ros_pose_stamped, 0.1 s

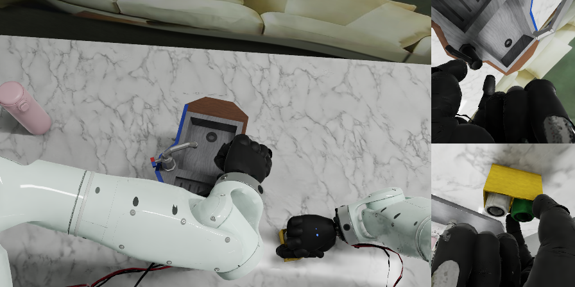R 309 -200 59, -50 8 -86, -15 -99 0, 34, tips 11 -126 190, 10 -167 187, -10 -138 116, 10 -132 107, 20 -121 92. L 413 -52 308, 0 0 -100, 99 -13 0, 36, tips -7 132 193, -4 178 198, -10 135 108, 3 134 100, 19 124 93. Camera 168 -31 1122, 34 3 -94, 8 -100 0
right_pose: {position: {x: 0.3094, y: -0.1995, z: 0.0593}, orientation: {x: -0.963, y: 0.071, z: 0.260, w: 0.021}}
right_gripper: {position: 0.0343}
right_thumb: {thumb_x: 0.0106, thumb_y: -0.1265, thumb_z: 0.1901}
right_index: {index_x: 0.0100, index_y: -0.1674, index_z: 0.1869}
right_middle: {middle_x: -0.0103, middle_y: -0.1380, middle_z: 0.1159}
right_ring: {ring_x: 0.0105, ring_y: -0.1325, ring_z: 0.1072}
right_little: {little_x: 0.0201, little_y: -0.1212, little_z: 0.0922}
left_pose: {position: {x: 0.4134, y: -0.0523, z: 0.3077}, orientation: {x: 0.752, y: 0.659, z: -0.002, w: 0.000}}
left_gripper: {position: 0.0361}
left_thumb: {thumb_x: -0.0071, thumb_y: 0.1317, thumb_z: 0.1933}
left_index: {index_x: -0.0035, index_y: 0.1780, index_z: 0.1981}
left_middle: {middle_x: -0.0097, middle_y: 0.1347, middle_z: 0.1082}
left_ring: {ring_x: 0.0030, ring_y: 0.1340, ring_z: 0.1004}
left_little: {little_x: 0.0194, little_y: 0.1238, little_z: 0.0925}

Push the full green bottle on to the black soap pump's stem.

right_pose: {position: {x: 0.3098, y: -0.2012, z: 0.0575}, orientation: {x: -0.963, y: 0.072, z: 0.258, w: 0.017}}
right_gripper: {position: 0.0000}
right_thumb: {thumb_x: 0.0106, thumb_y: -0.1264, thumb_z: 0.1901}
right_index: {index_x: 0.0100, index_y: -0.1675, index_z: 0.1870}
right_ring: {ring_x: 0.0104, ring_y: -0.1325, ring_z: 0.1071}
left_pose: {position: {x: 0.4134, y: -0.0521, z: 0.3078}, orientation: {x: 0.752, y: 0.659, z: -0.001, w: 0.000}}
left_gripper: {position: 0.0348}
left_thumb: {thumb_x: -0.0071, thumb_y: 0.1316, thumb_z: 0.1933}
